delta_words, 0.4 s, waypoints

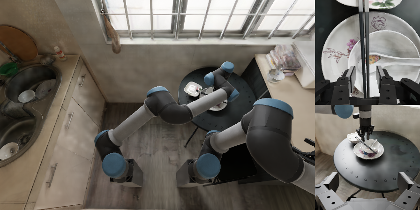R 687 743 209, -38 47 80, 90 0 43, 85. L 441 1006 691, 0 100 0, 49 0 87, 30. Camera 1828, 0 87 50, 100 0 0

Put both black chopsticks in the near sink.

R near 1 tipaway 0 L right 7 down 47 near 7 tipaway 0 open 1
